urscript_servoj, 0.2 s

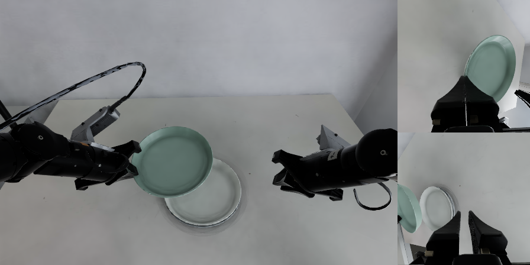R joints 17 82 -41 28 29 18, 279 -152 91, 36 38 -85, -27 -83 -49, 18. L joints -14 78 -41 -43 26 -2, 302 161 98, 43 -37 -82, 26 -82 51, 3. Camera 10 9 507, 71 2 -71, 1 -100 -2
servoj([0.2981, 1.4246, -0.7095, 0.4913, 0.5060, 0.3161]) # right
rq_move(206) # right
servoj([-0.2453, 1.3693, -0.7138, -0.7469, 0.4578, -0.0296]) # left
rq_move(247) # left

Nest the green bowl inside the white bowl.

rq_move(209) # right
servoj([-0.3195, 1.4051, -0.7279, -0.7553, 0.4460, -0.0229]) # left
rq_move(255) # left
